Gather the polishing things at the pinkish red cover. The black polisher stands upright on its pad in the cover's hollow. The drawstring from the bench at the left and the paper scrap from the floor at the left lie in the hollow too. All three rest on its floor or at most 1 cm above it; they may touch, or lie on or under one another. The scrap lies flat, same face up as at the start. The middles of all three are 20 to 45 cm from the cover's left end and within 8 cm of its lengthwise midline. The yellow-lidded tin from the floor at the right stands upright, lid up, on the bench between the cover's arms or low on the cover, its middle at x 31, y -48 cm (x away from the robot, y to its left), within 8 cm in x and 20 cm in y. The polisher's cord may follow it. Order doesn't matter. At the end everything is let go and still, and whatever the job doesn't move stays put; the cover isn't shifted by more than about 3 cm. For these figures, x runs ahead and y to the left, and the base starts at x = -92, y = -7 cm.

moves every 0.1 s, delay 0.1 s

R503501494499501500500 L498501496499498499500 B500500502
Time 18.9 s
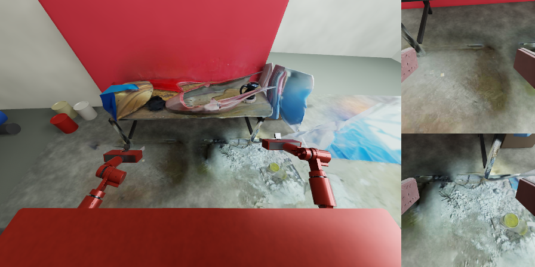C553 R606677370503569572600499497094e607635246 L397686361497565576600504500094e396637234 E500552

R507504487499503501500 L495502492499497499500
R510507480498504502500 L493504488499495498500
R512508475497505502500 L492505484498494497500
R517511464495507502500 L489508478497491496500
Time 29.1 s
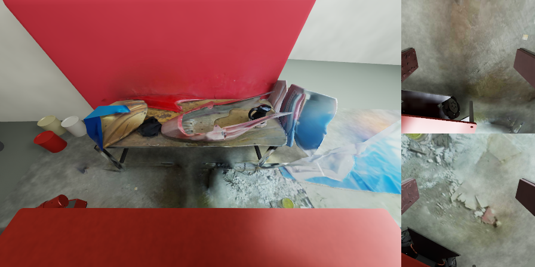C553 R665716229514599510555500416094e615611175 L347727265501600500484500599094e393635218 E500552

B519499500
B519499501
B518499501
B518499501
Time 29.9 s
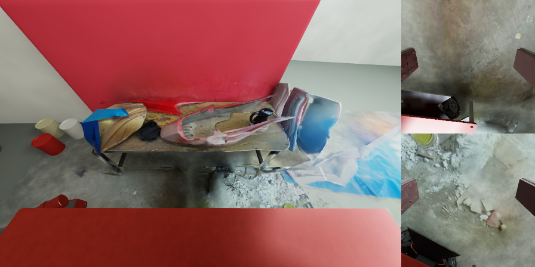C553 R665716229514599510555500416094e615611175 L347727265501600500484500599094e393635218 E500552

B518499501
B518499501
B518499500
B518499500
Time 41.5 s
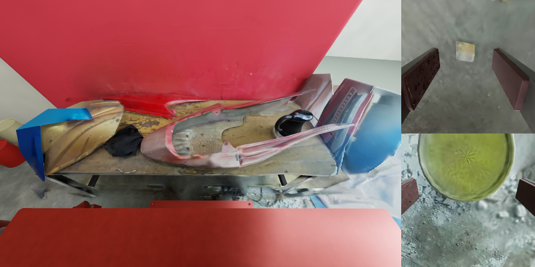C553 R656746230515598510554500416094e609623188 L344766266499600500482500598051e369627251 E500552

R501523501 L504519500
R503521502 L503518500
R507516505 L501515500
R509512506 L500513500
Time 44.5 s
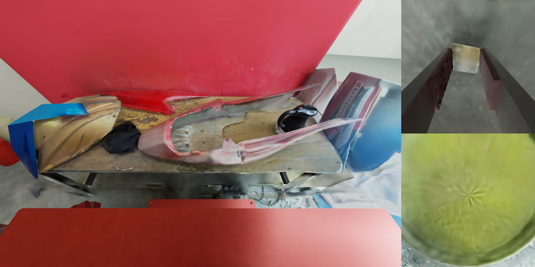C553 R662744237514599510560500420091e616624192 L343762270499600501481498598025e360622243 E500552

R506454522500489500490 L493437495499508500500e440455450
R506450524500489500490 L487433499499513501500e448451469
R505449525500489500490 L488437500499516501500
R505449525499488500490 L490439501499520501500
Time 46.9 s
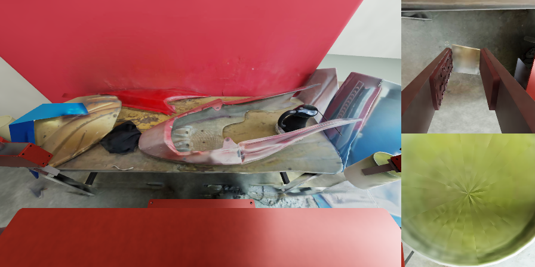C553 R650608294499598517599499512091e674546220 L366624299499600501600501493025e328564249 E500552

R483450517499488500490 L550479533500510500500
R477453521500488500490 L551481531501510500500
R473455525500488499490 L552483529501510500500
R469462528500488499490 L555486527502509500500
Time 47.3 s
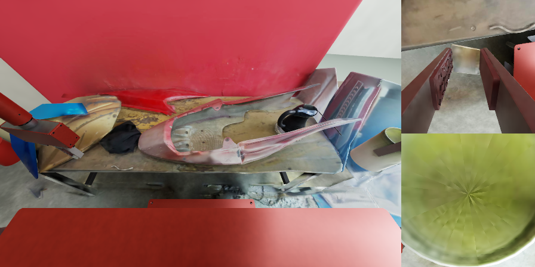C553 R640587302496599516596500529091e668522230 L388615313500600502598500480025e338561274 E500552

R464467532500488500490 L557488525502509500500
R460476535499489500490 L558492522502508500500
R458482537500489500490 L560495520503508499500
R457491536500489500490 L560498516504507499500
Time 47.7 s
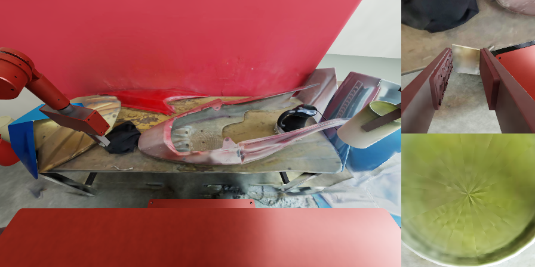C553 R624576317493599515589500545091e658508247 L413612323501600505595500469025e354555293 E500552

R456497537499490500490 L561501513504507499500
R456502537499491500490 L561504511504507499500
R455504537500491500490 L560505509505505498500
R455506536500491500490 L561506508505505498500
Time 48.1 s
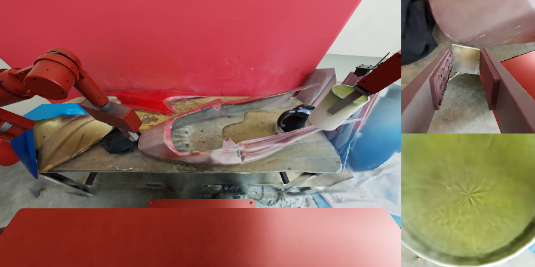C553 R605576334491599514582500557091e644503265 L439613328505599512593500462025e373552304 E500552

R454504537500491500490 L562507508505506498500
R455505537499491500490 L561508507505505498500
R455505537499491500490 L561508507505505499500
R456506534500492500490 L560507506505506499500
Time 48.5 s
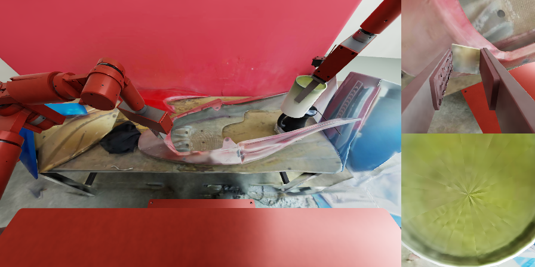C553 R586578351489599512574500568091e628505283 L466617332509598519590500456025e393551310 E500552

R456505534500492500490 L560507507505505498500
R464504527499493499490 L549506506504504499500
R471504522499495500490 L540504504503503499500
R481503514500496500490 L526503502502502499500
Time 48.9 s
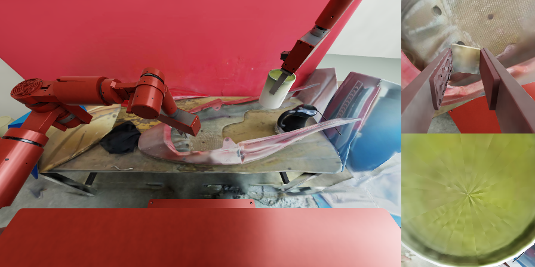C553 R571579363488599511566500575091e611510295 L487619335513596524588501452025e409550312 E500552

R488502508 L516502500
R494500504 L507501500
R498500501
hold
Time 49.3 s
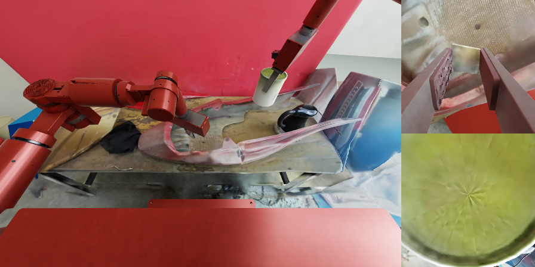C553 R568580366488599511565499576091e606512298 L492620335513596525587501451025e415550311 E500552

hold
hold
R500504500 L500502500
R500509500 L501504500
R501520500 L501508501499501501500
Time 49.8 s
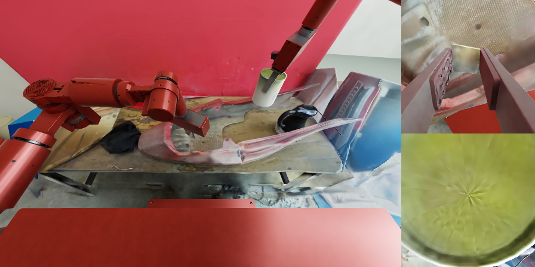C553 R568582365488599511565499576091e607514298 L491620336513596525587501451025e415551311 E500552

R502530501 L500512502498501502500
R502542501500499500490 L501517503497500502500
R502551502 L502521503496500502500
R502556500 L502525503496500502500
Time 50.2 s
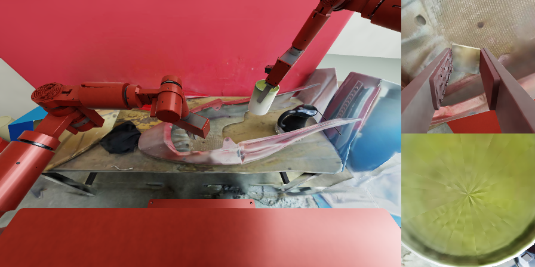C553 R567598366487599511564500577091e611519300 L492627337510597521587502450025e418554311 E500552

R502557500 L502528504496500502500
R501554499 L502527503496500502500
R501552499 L502525503496500502500
R501541499 L502520502497500502500
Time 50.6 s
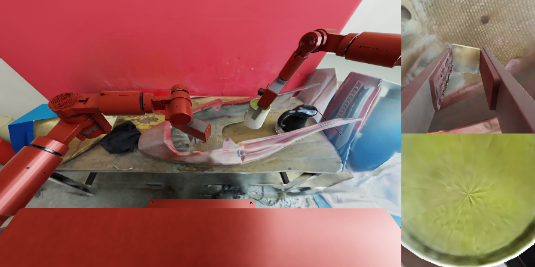C553 R569624366488599511564500577091e614529304 L493639339507599515587502450025e422560310 E500552

R500531499 L501516500
R500520500 L501512499
R500513500 L500509500
R500509501 L500508500
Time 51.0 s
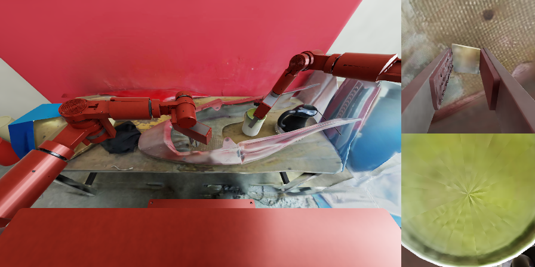C553 R569632366488599511564500577091e614533306 L493644339507599514587501450025e424563309 E500552

R500509500 L500509499
R500508500 L500507499
R500507500 L500505500e502497500
R500503500 L500502500e502496500
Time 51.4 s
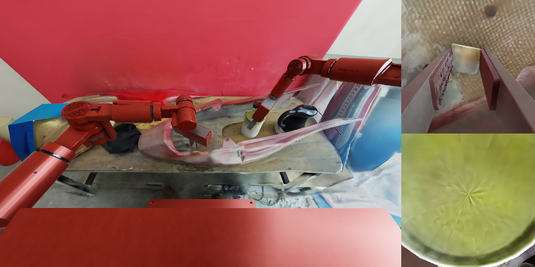C553 R569635366487599511564500577091e614535306 L493648339506599514587502450025e424564309 E500552

hold
R500500500500500500514 L500500500499500500517
L500500500499500500517
L500500500500500500507
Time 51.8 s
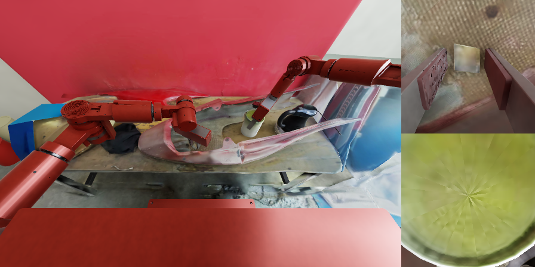C553 R568635366487599511564500577095e614535306 L493648340507599514587501450042e424563309 E500552

hold
hold
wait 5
R502497499 L499494500
R504494498 L499489499
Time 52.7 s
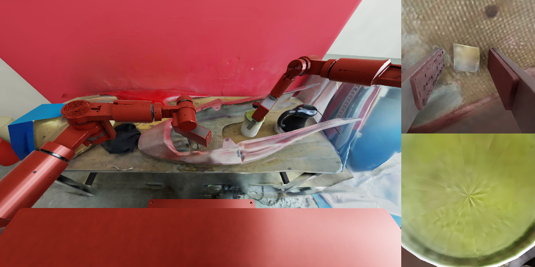C553 R568635366487599511564500577094e615535306 L493647339507599514586501450042e424562309 E500552

R505489496 L499478498
R508485494 L498468498
R509479493 L496456498
R509475493 L495447496
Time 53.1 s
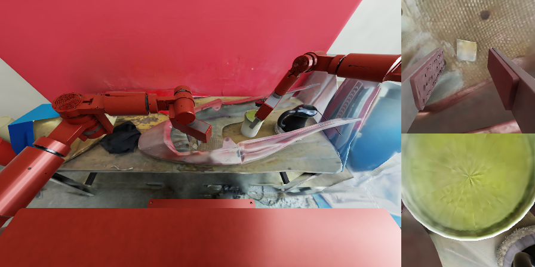C553 R571629364487598511564500577094e617530304 L492634338507599513586501450042e421555310 E500552

R506466495 L482450493500507501500
R504457498 L469455489499513502500
R504452499 L455473487498519502500
R504449499500498500500 L446490485498524503500e446491501
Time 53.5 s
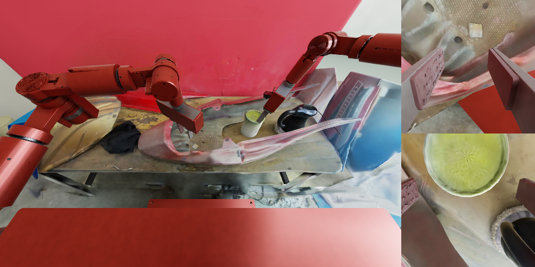C553 R574612362488599511564499577094e620522299 L480616333507599511575502434042e409546311 E500552

R517454501501491500500 L442498483497525503500e445495497
R529461503502486499500 L444499484497526503500
R540476504502482499500 L442500484497526503500
R545488504502478499500 L442501483497526503500
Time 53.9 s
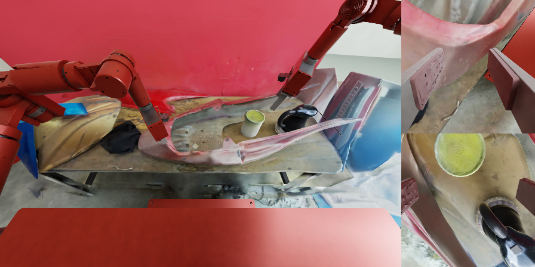C553 R584595363485598511546497589094e624518295 L455616326504600504542502409042e387546309 E500552

R547494504502477499500 L443502483497526503500
R547498505502477499500 L443502483497525503500
R547499505502477499500 L446510484498521503500e456507479
R547498505502477499500 L447518484498518502500e456511476
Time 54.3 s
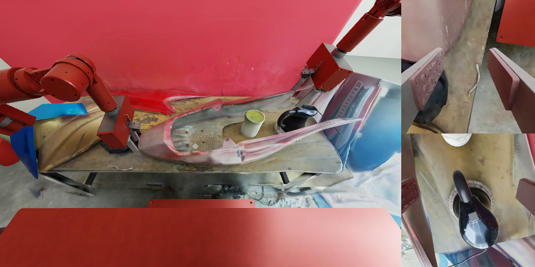C553 R608594365485598508506493600094e631521294 L427619318500600499501499400042e365552301 E500552

R543498504502478498500 L456530486499511501500
R540498504502480498500 L464540488500504501500
R533499503502484499500 L473536491
R527499503501489500500 L480531494
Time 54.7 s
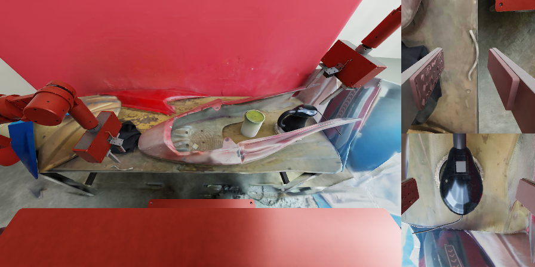C553 R624593367485599507481490598094e631525296 L414632313498600498494498400042e354558293 E500552

R517499502501492500500 L488521495
R510499501501496500500 L493512496
R504500500 L497505499e498511496
Le500508498
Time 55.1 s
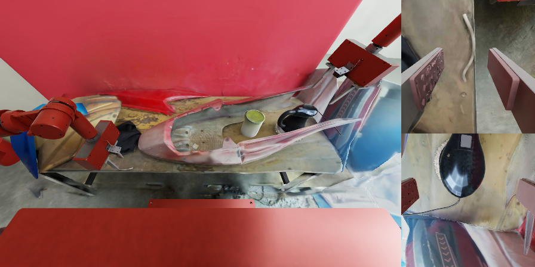C553 R629593367485599506473490596094e629527298 L411639312498600498494498400042e350563290 E500552

hold
hold
hold
R499504499 L499503499
R498509499500501500500 L498505499
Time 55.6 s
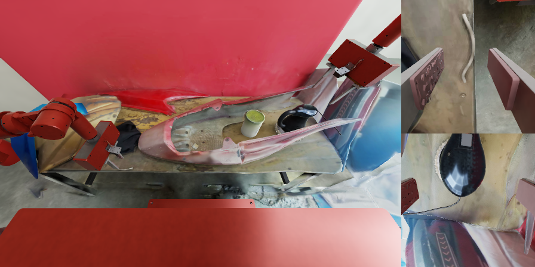C553 R628595367485599506473490596094e631528297 L410639312498600498494498400042e349566289 E500552

R494520498500504500500 L496511499499500500500
R491529496500506500500 L494516498
R492531497500505500500 L494518498e497517493
R493531499500504500500 L496517498499500500500e499518494
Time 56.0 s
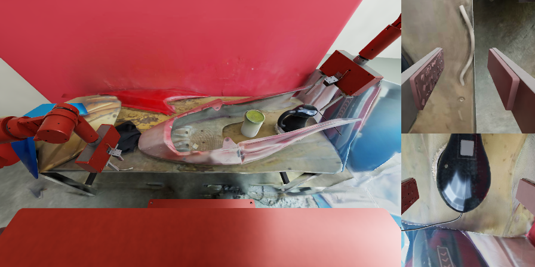C553 R624604366485599507479490597094e636529295 L409645311498600498493497400042e349569288 E500552

R494528499 L498514498
R496524500500501500500 L499510500
R497522501 L499509500
R497522501 L499508500
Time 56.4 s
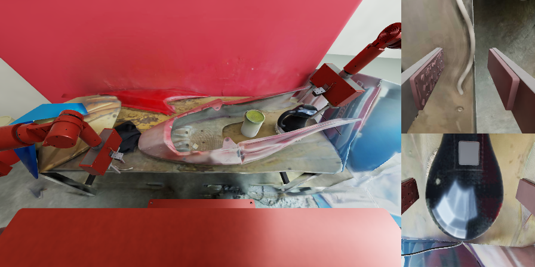C553 R622616366484598508482489598094e639533294 L408650311498600497494496400042e349574286 E500552

R497517501 L500507500e501511497
R498513501 L500506500e501513497
R499506500 L500503499
hold
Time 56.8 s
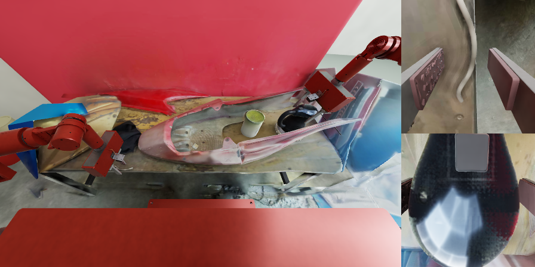C553 R621621366484598507482490598094e639535295 L408653311498600496494496400042e349577285 E500552

R500500500500500500460 L500500500500500500460
R500499500500500500460 L500500500500500500460
R500499500500500500460 L500500500500500500474
R500500501500500500460 L500500500500500500485
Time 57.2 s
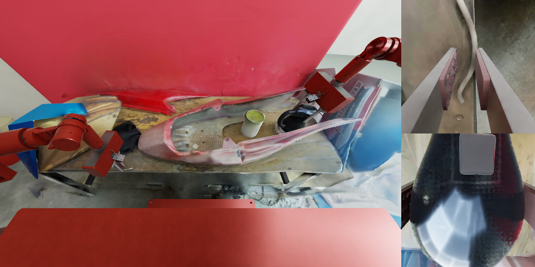C553 R621621366484599507482490598077e639536295 L408653311498600496494496400016e349577285 E500552

R500500500500500500460 L500500500500500500485
R500500500500500500460 L500499500500500500485
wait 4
R500498500 L501495501500499500490
R500496500 L503491501500497499490
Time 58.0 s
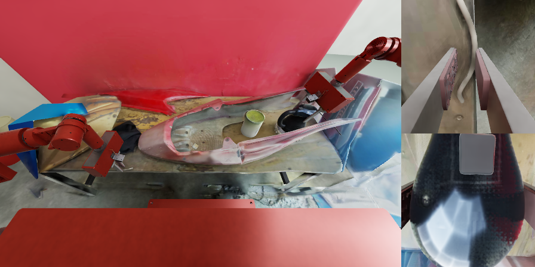C553 R622621366484599507482490598076e639535295 L408652311499600496495496400016e349576286 E500552

R500493501 L506481502501493499490
R500489502 L508471504501490499490
R499485503500500500460 L511459506502487498490
R499482504500500500460 L513451506502484498490e506482511
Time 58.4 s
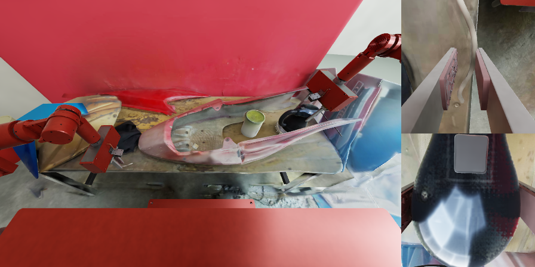C553 R623618366486599506482491598073e638534295 L411640313501600498510498400016e350571288 E500552

R498480503500500500460 L516449508502482497490
R498479503500500500460 L520447510503480497490
R498478504 L530457515502477497490
R497479503 L539469520502475496490
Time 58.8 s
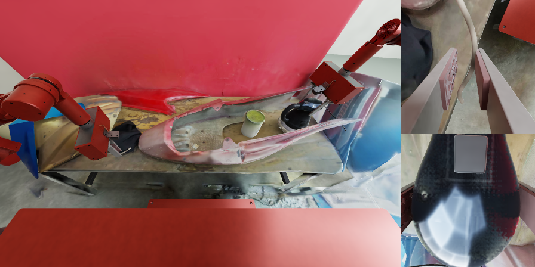C553 R623610368486599506482492598073e634531297 L420619317505600502541500409016e357563295 E500552

R496478503 L546485524502475496490
R497478503 L549498527501475496490
R496477503 L549504527501475496490
R496477502 L549507527501475496490
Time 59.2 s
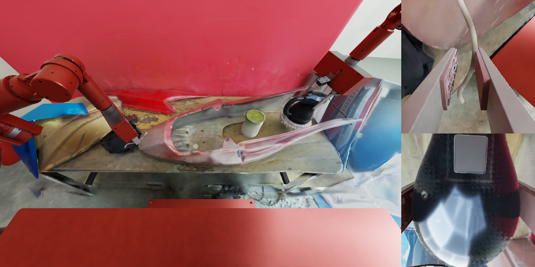C553 R622600369486599506483491598073e630529298 L441617328509599507573498432016e372557305 E500552

R495477501 L550508526501476496490e539491515
R495477502 L551509527501475495490e541490513
R495477502 L550508527501475495490
R495477501 L550508526501476496490
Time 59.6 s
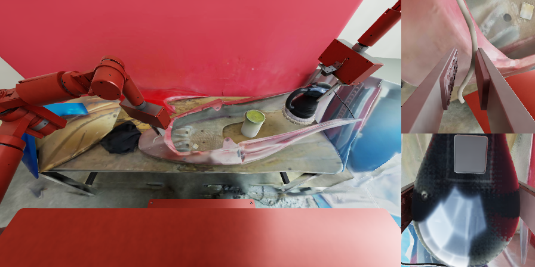C553 R620589370486599507483491598073e621527301 L465621342513598513595492470016e393555310 E500552

R495479501 L549507525501477496490
R495481501 L546507525501478496490
R495485500 L538507520501482497490
R497485501 L531504515500486498490
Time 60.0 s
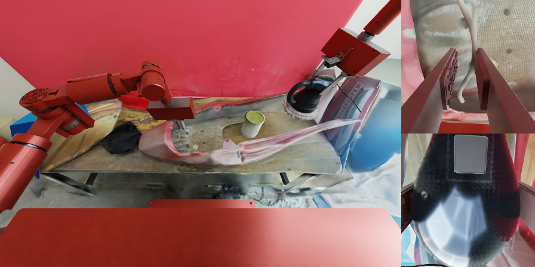C553 R618585371486599507483490598073e615528303 L482626351513597519599487497016e408557312 E500552

R498491501 L521503510500491499490e524490498
R499493500 L513500505500495499490e515490498
R499496500 L505499503
R499498500
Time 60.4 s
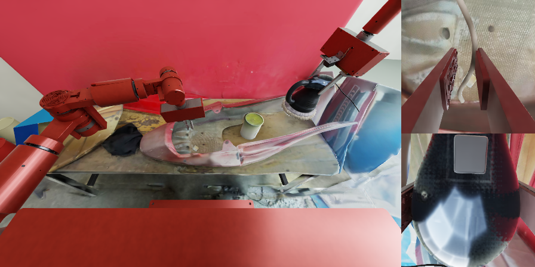C553 R618585371486599507483490598073e614528304 L488630354513597520599486507016e417557311 E500552

hold
hold
hold
hold
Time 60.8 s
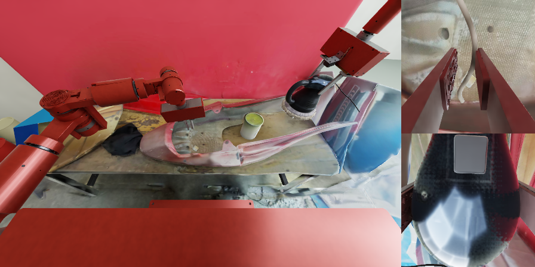C553 R617585371485599507482491598073e613528304 L488630354513597520599486507016e417557311 E500552

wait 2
L500505501
L500510502
L499522504
L499532507
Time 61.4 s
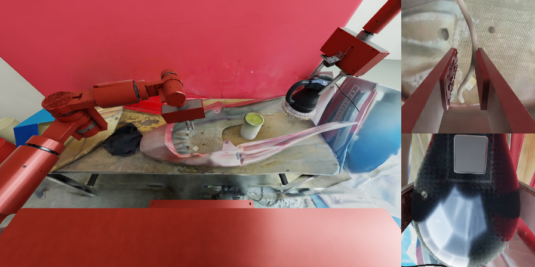C553 R617585371485599507482491598073e613528304 L488634355513597520599485507016e417560311 E500552

L499533505
L500531504
R494499499 L500524502
R489499498 L500516500
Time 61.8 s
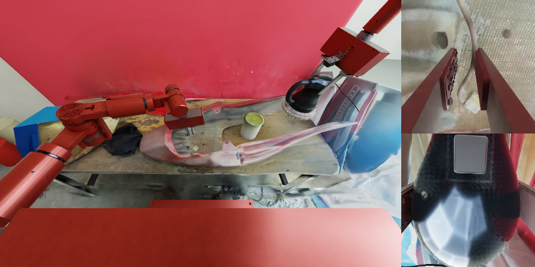C553 R617585370486599506482491598073e615527303 L487647357513597520599485507016e419567310 E500552

R478499497501501500490 L500508499500500500521
R469502495 L500506500500500500521
R460500492500501500490 L500502500500500500512
R454500491500502500490 Le501495501
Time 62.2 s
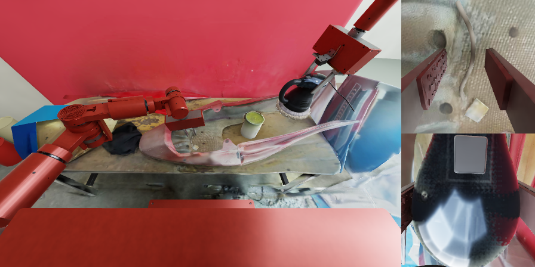C553 R605583368487599507485491599072e619520299 L488647357513597520599485507036e419567310 E500552

R450500492500502500490 Le501495501
R448499492500502500490
R447500492 L499494499
R448500492501501501490 L499489499
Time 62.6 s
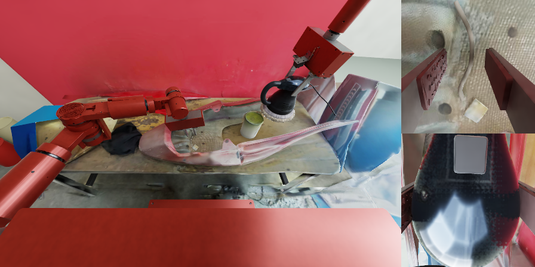C553 R582583365487599507488491599073e615516297 L488647357513597520599485507036e418565310 E500552

R449500492501502500490 L498476499
R448500491500502500490 L498465497
R448500491 L494454497
R447500492500502500490 L489445495499500501500
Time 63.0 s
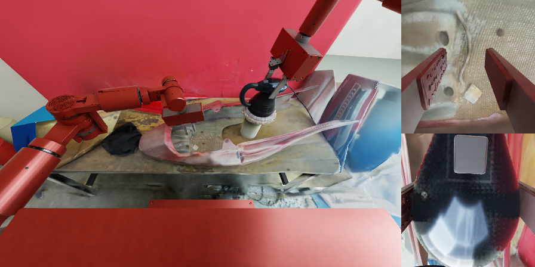C553 R560583361487599508491491599073e604514298 L486632355513597520599485507036e415558311 E500552

R448501492 L472453493497500502500
R447501491500501500490 L458462491496501503500
R447501491500502500490 L447476491495500504500e462478499
R447501491500502500490 L442488489494500505500e460484497
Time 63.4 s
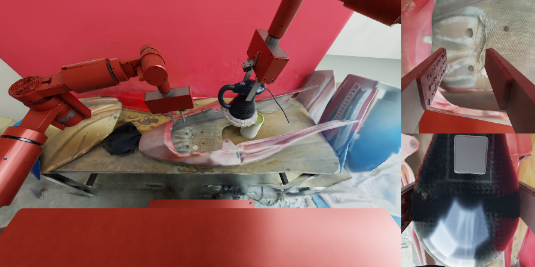C553 R538583358487599509495490599073e588515299 L470615352509599514599490507036e404548311 E500552

R447501490500502500490 L439492490493500505500
R447501491 L439493489493500505500
R448503490500501500490 L449494491494499504500
R448505489500502499490 L457495492495500503500
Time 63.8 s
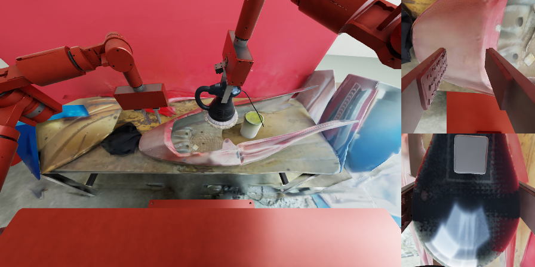C553 R516583355487599510499490599073e570519298 L445613347501600504600499507036e389544309 E500552

R466522493 L469497494496500502500
R483532498 L481496496497499502500
R498540500e512525514 L490498497
R506539501e522526516 L497499498
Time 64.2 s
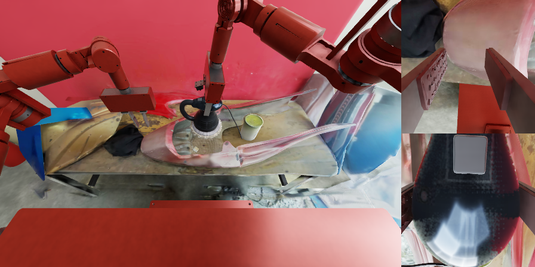C553 R506600352489599510499490599072e565531300 L436616346499600500600501508036e382547308 E500552

R510537502
R513536503
R513531503
R513528503
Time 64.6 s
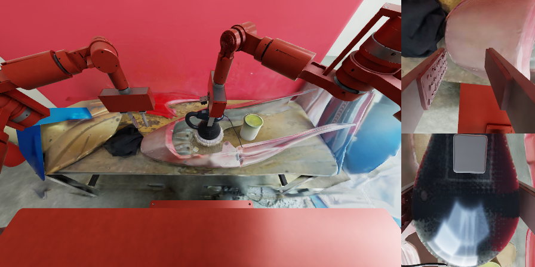C553 R511615353488599510499490599072e573539306 L435616346499600500600501507036e382547308 E500552

R508520501
R504512500
R501509501
R500509500
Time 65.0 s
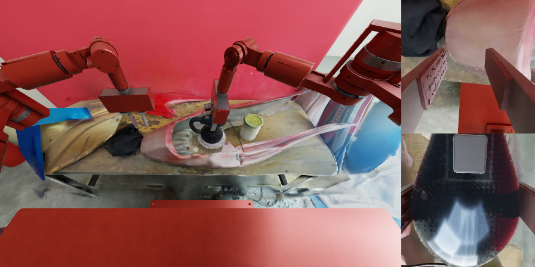C553 R513622353488599510499490600072e577543308 L435616345498600500600502507036e382546308 E500552

R500507500
R500506501
R500504501
hold
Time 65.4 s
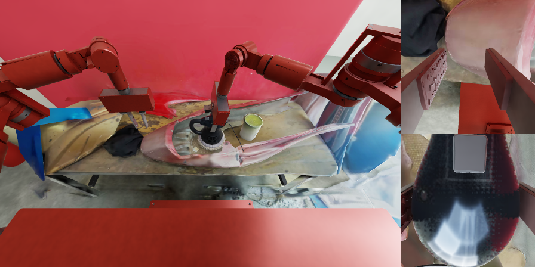C553 R513624354487599509499490600073e578544308 L435616345498600500600502507036e382546308 E500552

hold
hold
hold
R500500500500500500522
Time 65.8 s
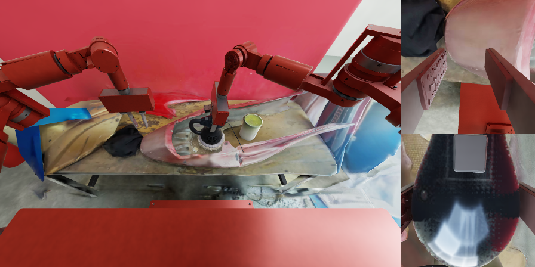C553 R513624354486599509499490600073e578544308 L435616345498600500600502507036e382546308 E500552

R500501500500500500522
R500501500500500500515
hold
hold
